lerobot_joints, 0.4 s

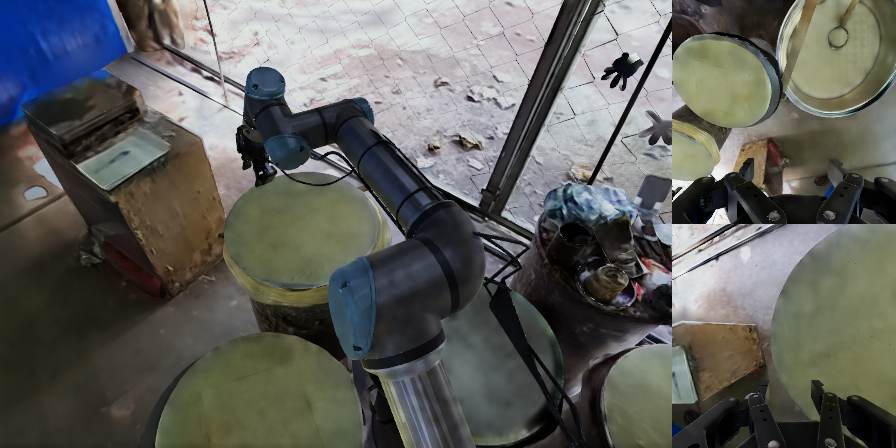R joints 80 -36 38 -110 -82 -103, 928 -229 177, 31 8 -95, -95 -6 -32, 53. L joints 71 -125 111 -104 -81 -16, 386 294 426, 49 0 -87, 1 100 1, 88. Camera 160 58 895, 54 -38 -75, -58 -82 0
{"right_j1.pos": 80.4, "right_j2.pos": -35.6, "right_j3.pos": 37.6, "right_j4.pos": -109.6, "right_j5.pos": -82.4, "right_j6.pos": -102.7, "right_grip.pos": 61, "left_j1.pos": 71.4, "left_j2.pos": -125.2, "left_j3.pos": 110.8, "left_j4.pos": -103.7, "left_j5.pos": -80.7, "left_j6.pos": -15.9, "left_grip.pos": 100}

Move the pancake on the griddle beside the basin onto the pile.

{"right_j1.pos": 83.0, "right_j2.pos": -46.6, "right_j3.pos": 44.2, "right_j4.pos": -96.9, "right_j5.pos": -86.0, "right_j6.pos": -85.6, "right_grip.pos": 60, "left_j1.pos": 71.4, "left_j2.pos": -125.2, "left_j3.pos": 110.8, "left_j4.pos": -103.7, "left_j5.pos": -80.7, "left_j6.pos": -15.9, "left_grip.pos": 100}
